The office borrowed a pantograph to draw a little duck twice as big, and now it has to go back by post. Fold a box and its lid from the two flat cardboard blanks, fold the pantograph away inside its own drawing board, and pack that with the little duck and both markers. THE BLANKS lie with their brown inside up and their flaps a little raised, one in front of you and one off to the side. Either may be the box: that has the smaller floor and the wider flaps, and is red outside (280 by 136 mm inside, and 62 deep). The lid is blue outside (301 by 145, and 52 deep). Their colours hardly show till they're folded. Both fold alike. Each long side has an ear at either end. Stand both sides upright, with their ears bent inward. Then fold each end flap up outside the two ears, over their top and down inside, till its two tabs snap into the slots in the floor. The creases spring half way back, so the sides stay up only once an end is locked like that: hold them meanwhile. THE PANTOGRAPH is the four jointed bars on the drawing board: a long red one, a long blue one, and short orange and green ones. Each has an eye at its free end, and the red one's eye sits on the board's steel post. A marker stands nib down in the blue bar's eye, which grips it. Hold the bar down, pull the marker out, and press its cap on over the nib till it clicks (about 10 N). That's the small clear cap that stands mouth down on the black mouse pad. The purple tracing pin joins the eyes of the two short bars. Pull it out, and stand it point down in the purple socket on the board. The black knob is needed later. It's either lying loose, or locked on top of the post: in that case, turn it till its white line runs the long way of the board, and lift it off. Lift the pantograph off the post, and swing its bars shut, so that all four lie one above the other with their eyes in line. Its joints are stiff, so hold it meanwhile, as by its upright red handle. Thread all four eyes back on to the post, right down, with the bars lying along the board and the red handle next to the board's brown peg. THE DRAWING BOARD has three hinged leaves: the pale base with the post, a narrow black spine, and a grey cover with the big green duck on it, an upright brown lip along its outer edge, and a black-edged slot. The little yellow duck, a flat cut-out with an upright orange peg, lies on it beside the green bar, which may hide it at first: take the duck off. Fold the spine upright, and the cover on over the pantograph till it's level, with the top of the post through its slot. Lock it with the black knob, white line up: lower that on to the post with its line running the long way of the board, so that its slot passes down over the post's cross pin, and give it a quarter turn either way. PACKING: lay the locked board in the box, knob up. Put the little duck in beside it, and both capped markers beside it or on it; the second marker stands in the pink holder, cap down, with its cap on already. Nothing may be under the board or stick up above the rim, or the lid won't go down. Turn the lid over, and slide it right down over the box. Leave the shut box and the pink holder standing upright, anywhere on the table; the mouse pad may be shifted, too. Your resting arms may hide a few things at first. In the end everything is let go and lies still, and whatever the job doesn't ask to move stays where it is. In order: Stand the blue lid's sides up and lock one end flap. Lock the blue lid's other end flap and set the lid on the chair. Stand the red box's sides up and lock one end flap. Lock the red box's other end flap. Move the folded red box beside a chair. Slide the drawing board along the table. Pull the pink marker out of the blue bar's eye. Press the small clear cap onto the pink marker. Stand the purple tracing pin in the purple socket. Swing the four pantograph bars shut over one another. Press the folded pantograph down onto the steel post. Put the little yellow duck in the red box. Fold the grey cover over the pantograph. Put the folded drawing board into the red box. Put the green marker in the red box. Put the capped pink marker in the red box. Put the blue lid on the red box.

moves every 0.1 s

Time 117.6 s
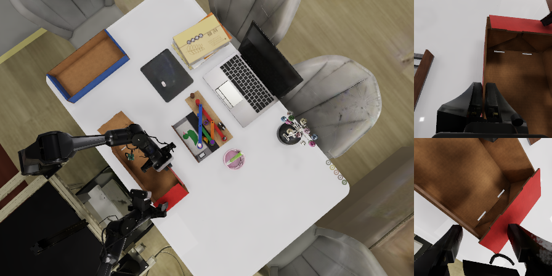C585 R454751208538590523593463494061 L464755243539575447423496437002

R491497522504486489494 L483530494500504508499
R490497516502482499505 L486529498501503507499
R488498511501478509507 L489529501502502506499
R489498505499479512511 L490529503502501506499
